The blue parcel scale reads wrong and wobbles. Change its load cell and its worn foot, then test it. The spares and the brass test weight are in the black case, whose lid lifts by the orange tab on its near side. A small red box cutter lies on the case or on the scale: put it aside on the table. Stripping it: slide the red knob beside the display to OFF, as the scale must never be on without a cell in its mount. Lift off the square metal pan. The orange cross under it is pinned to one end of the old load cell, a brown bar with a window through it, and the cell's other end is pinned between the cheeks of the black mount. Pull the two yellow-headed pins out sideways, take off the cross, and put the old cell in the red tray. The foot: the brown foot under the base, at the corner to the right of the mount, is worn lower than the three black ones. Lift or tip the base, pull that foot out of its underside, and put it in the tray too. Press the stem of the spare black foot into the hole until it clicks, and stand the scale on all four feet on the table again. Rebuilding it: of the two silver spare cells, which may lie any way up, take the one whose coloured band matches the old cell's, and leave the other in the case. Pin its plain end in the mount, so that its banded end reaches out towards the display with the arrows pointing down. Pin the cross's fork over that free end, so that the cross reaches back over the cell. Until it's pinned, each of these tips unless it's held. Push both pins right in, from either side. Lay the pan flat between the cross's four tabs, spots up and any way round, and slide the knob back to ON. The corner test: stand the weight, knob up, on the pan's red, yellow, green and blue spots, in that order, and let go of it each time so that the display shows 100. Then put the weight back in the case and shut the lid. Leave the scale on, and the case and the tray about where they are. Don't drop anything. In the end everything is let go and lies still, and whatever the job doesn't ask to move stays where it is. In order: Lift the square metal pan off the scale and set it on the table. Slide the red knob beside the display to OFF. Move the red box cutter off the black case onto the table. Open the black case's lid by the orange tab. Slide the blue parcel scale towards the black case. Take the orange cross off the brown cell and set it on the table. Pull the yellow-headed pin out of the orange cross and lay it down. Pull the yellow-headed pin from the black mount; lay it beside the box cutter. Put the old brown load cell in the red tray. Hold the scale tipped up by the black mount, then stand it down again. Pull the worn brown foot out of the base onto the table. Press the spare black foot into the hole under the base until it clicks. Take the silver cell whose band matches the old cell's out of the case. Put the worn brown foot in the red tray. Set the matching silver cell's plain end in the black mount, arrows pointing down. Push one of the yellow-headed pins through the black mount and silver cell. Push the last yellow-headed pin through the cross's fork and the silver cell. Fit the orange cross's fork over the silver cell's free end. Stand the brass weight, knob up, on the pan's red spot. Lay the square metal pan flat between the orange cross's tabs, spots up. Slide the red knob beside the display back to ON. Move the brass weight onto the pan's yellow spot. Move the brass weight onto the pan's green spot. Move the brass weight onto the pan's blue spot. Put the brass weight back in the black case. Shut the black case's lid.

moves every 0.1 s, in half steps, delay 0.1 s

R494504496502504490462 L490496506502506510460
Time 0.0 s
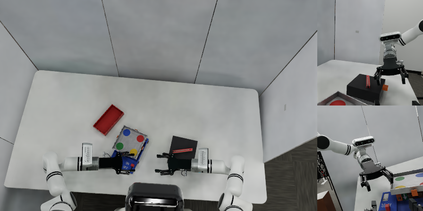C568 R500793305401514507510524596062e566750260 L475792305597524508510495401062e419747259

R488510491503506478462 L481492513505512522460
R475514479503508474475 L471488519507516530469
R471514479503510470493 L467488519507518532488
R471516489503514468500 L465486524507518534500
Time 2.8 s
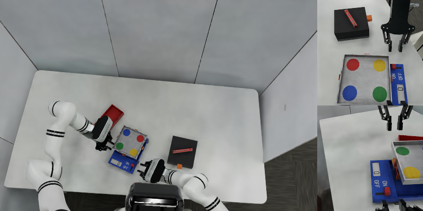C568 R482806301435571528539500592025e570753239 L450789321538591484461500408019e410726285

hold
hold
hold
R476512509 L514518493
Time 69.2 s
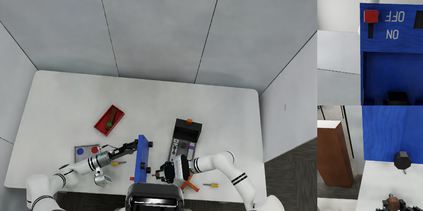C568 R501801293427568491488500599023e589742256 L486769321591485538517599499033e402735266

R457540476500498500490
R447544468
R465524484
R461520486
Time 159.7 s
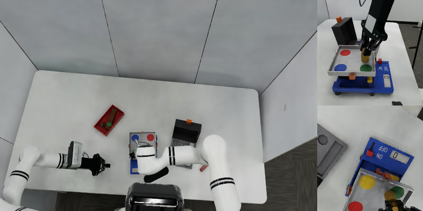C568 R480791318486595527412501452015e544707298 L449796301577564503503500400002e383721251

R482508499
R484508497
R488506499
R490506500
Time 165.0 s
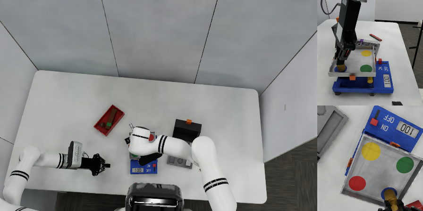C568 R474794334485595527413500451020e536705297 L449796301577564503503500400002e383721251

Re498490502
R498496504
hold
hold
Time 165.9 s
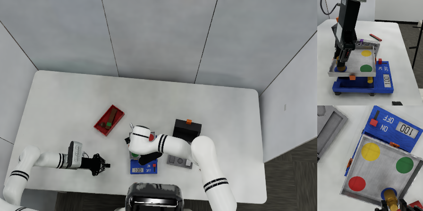C568 R474794334485595527413500451027e536704297 L449796301577564503503500400002e383721251

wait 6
R500500500500500500479
R500500500500500500479
R500500500500500500489
R500500500500500500493
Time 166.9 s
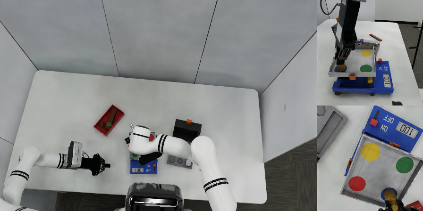C568 R474794334485595527413500451015e537703297 L449796301577564503503500400002e383721251

R500500500500500500493
R500500500500500500493
R512470495500504500490
R524440491500510500490
R546456488502518500490
R565484483502522500490
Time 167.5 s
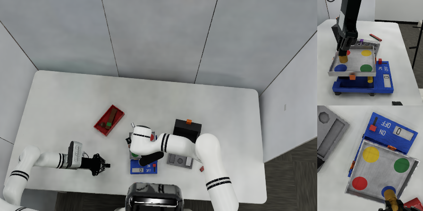C568 R477788332486595527410500456015e540700299 L449796301577564503503500400002e383721251

R575500479500524500490
R548498492500516500490
R546500490500514500490
R557500479500522500490
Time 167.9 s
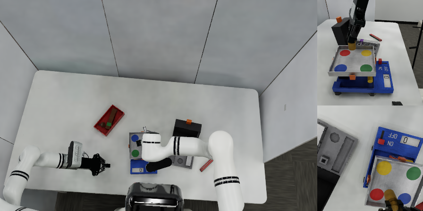C568 R489787328490595529405499469015e549699301 L449796301577564503503500400002e383721251

R573504477500526498490
R544502488502516500490e532514499
R546504488500514500490e532520497
R557508479500522502490
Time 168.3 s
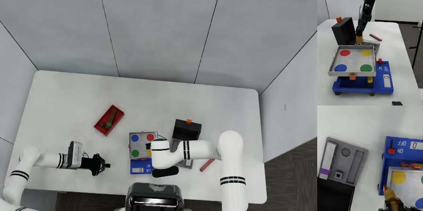C568 R500787324494595531401500483015e557700301 L449796301577564503503500400002e383721251

R571512475500526500490
R543506486500514498490
R540516488500514498490
R551530482500520502490
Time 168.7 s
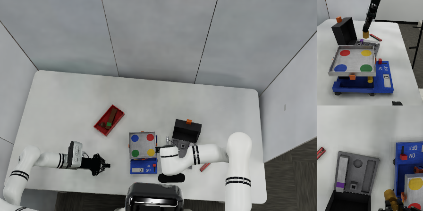C568 R510789320499595531400499498015e563703300 L449796301577564503503500400002e383721251

R563538475498522500490
R541522486500514500490
R531528487500510500490
R533536487500514500490
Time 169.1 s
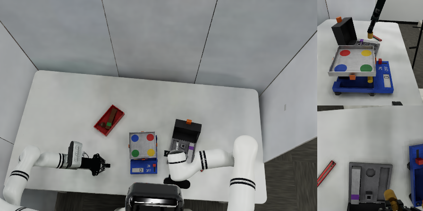C568 R520795317502595531400499510015e569707297 L449796301577564503503500400002e383721251

R533538485498512500490
R521530487500510502490e521532483
R516520489500508502490e515526485
R508520490
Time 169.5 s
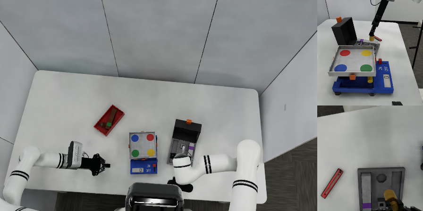C568 R526801315505595531402499518015e573712295 L449796301577564503503500400002e383721251

R504520494
R500520496
R500516498
R500514496500502500490
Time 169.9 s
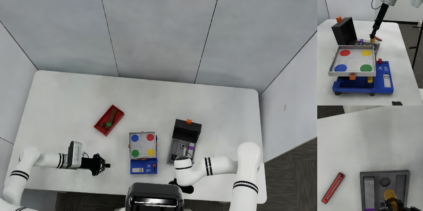C568 R528805314505595531402499519015e574715293 L449796301577564503503500400002e383721251

R500514496
R500514496
R500512496
R498508496
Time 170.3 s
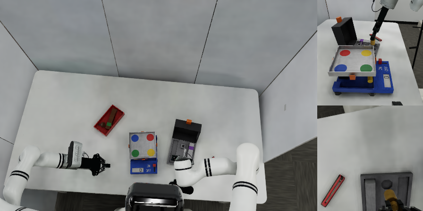C568 R528808314506595531402500519015e574716293 L449796301577564503503500400002e383721251

R498504498
hold
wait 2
R498516498498502502490
R498532496
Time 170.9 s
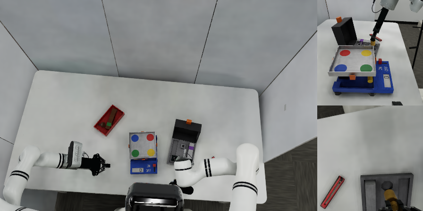C568 R528809314505595531402499520015e574717292 L449796301577564503503500400002e383721251

R498532494
R496524496
R496518498
R498518498e501526484
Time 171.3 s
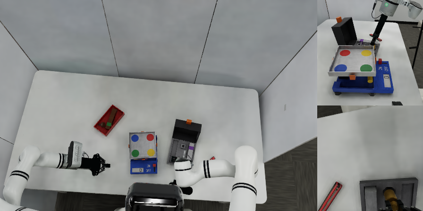C568 R528814314505595530402499520015e574720291 L449796301577564503503500400002e383721251

R498510498500500500514e503522486
R500504496500502500514
R498500498500500500511
hold
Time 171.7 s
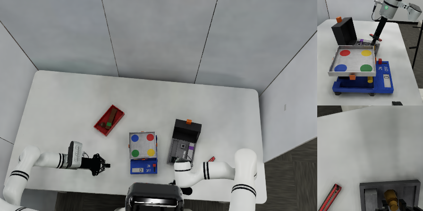C568 R528816314505595530402499520026e574723289 L449796301577564503503500400002e383721251

hold
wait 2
R500466496
R500434492
R511416526
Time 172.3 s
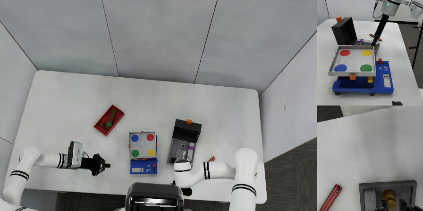C568 R527812312505595530402499520027e575721290 L449796301577564503503500400002e383721251

R520410555500500498500
R527412577500502498500
R530418581
R528420583498502500500
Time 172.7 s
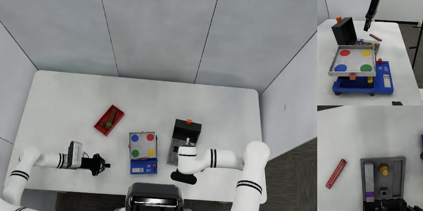C568 R530794323505596528402499520027e578709294 L449796301577564503503500400002e383721251

R524420581e506452508
R519440573e496470508
R514466555
R508476544
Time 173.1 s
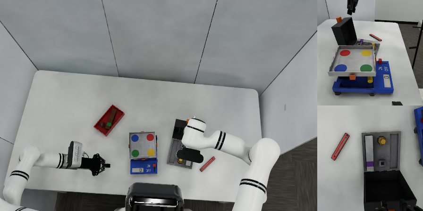C568 R535781338505596527402499520027e579700296 L449796301577564503503500400002e383721251

R504478538
R503482528
R501488524500500500509
R499492524500500500509
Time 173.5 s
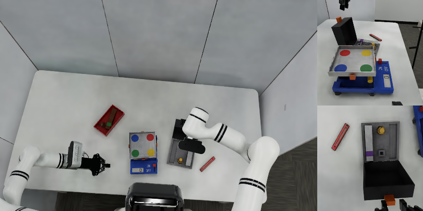C568 R536777345505596527402500521029e577698297 L449796301577564503503500400002e383721251

R497494520500500500506
R495496514
R497496514
R497496514
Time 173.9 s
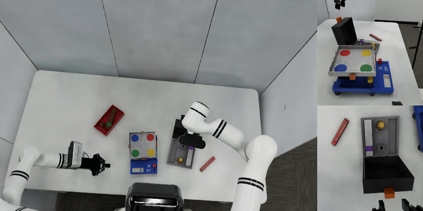C568 R536776349506596527402500521036e575697298 L449796301577564503503500400002e383721251

R497496514
R497496512
R496498506
R496498502
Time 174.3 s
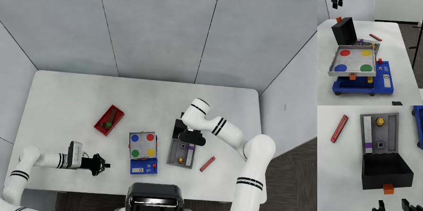C568 R536776351506596527402500521036e574697298 L449796301577564503503500400002e383721251

R496498502
hold
hold
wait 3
R500524500 L500500500500500500538
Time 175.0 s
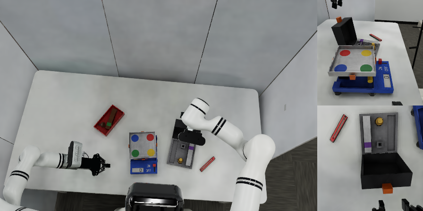C568 R536776351505596527402500521036e574697298 L449796301577564503503500400002e383721251

R500550498 L500500500500500500538
R504558496 L500500500500500500526
R502550500 L500500500500500500508
R502540504
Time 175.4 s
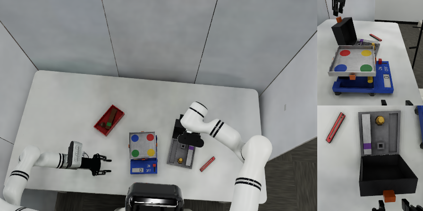C568 R536784351505596527402499520036e574701298 L449796301577564503503500400039e383721251

R502536502
R502520502500500500484
R502508498500500500484
R504502500500500498490
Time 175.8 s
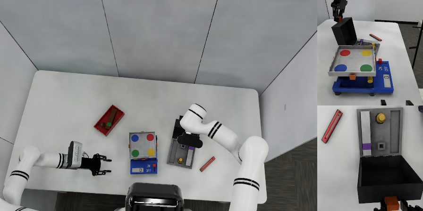C568 R535789352505596527402499520026e573704297 L449796301577564503503500400040e383721251

R504502500
hold
hold
R497494472498500500500
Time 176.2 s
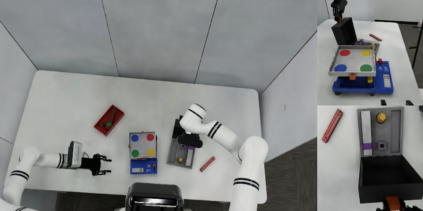C568 R536789352505596527402500520022e573704297 L449796301577564503503500400040e383721251

R492484444
R489484432496500500500
R489490432496500500500
R494494456
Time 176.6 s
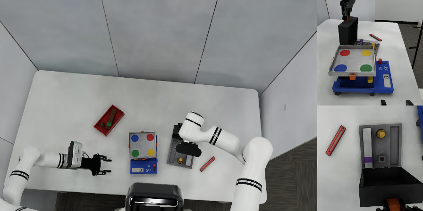C568 R533787341505597526402500520022e576704297 L449796301577564503503500400040e383721251

R496500456496500500500e510516494
R491504442e510522492
R492508454
R492514454496500500500
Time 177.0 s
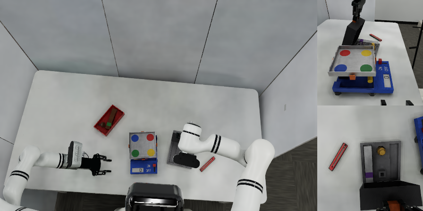C568 R531787331505597524402500520022e577706295 L449796301577564503503500400040e383721251

R489522442
R492518454
R492524458496498500500
R492532450
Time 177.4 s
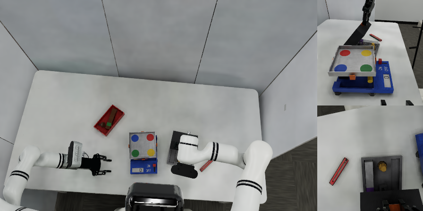C568 R529791321505597522402500520022e577709295 L449796301577564503503500400040e383721251

R492526458
R494532464496500502500
R492544458
R495534468
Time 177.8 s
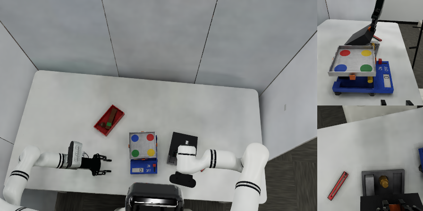C568 R528797312504598520402500520022e577714293 L449796301577564503503500400040e383721251

R495538474498500500500
R495552468
R495536478498500500500
R495528486
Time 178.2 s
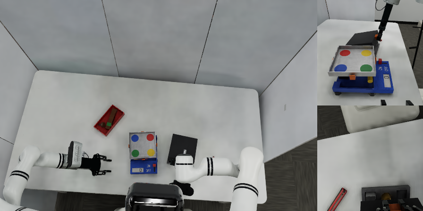C568 R527806306504598519402500520022e576720290 L449796301577564503503500400040e383721251

R497536486498502500500
R497534488
R498524494e499522486
R498520496498500500500e501520486
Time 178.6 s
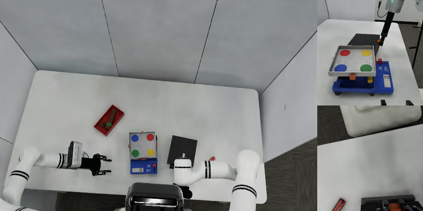C568 R526812304504598518402500520022e575724288 L449796301577564503503500400040e383721251

R498520496
R498512498500502502515
R498504500500500502515
R502500500500500500509
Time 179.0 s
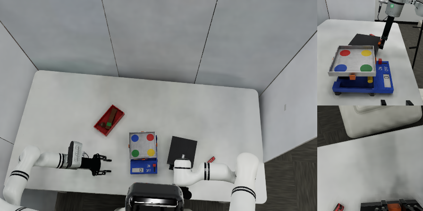C568 R526816303503598517402500520030e575727286 L449796301577564503503500400040e383721251

hold
hold
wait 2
R500478498
R500456494
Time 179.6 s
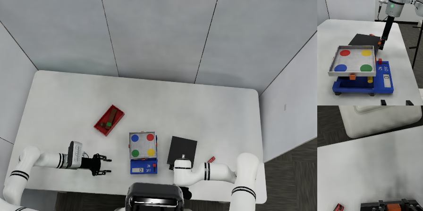C568 R526815303503599517402500520035e575727287 L449796301577564503503500400040e383721251

R498450496
R500458496
R500466498
R500472500
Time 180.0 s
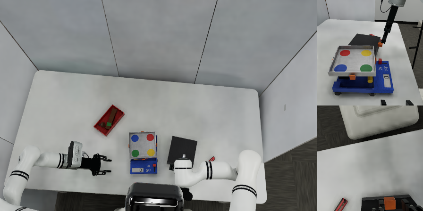C568 R525806301503599517402500520035e575724289 L449796301577564503503500400040e383721251

R500480500
R498484500
R498486500
R498486500
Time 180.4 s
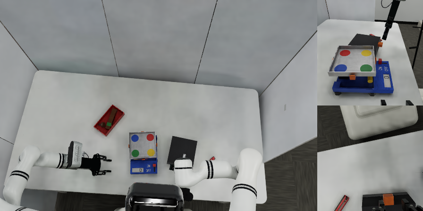C568 R525802301503599517402500520035e575722290 L449796301577564503503500400040e383721251

R500486500
R500488500
R500488500
R498490500
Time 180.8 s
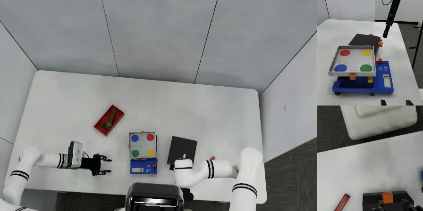C568 R526800300503599517402500520035e575721290 L449796301577564503503500400040e383721251

R498494502
hold
hold
hold
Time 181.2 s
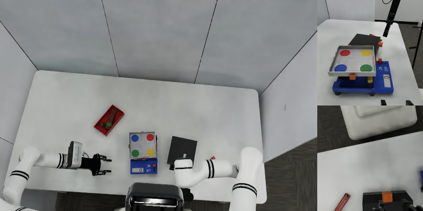C568 R525799300503599517402500520035e575720291 L449796301577564503503500400040e383721251

hold
hold
hold
hold
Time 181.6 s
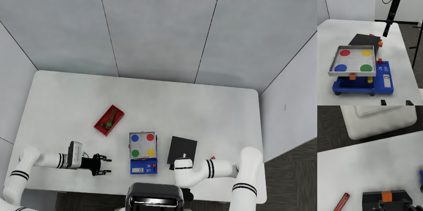C568 R525799300503598517402500520035e574720291 L449796301577564503503500400040e383721251

hold
hold
hold
hold
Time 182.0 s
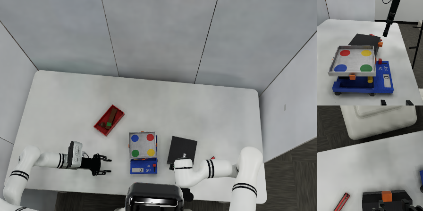C568 R525799300503598517402500520035e574720291 L449796301577564503503500400040e383721251

hold
hold
hold
hold
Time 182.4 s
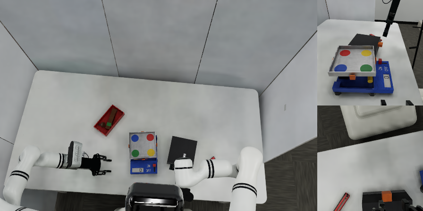C568 R525799300503598517402500520035e574720291 L449796301577564503503500400040e383721251

done
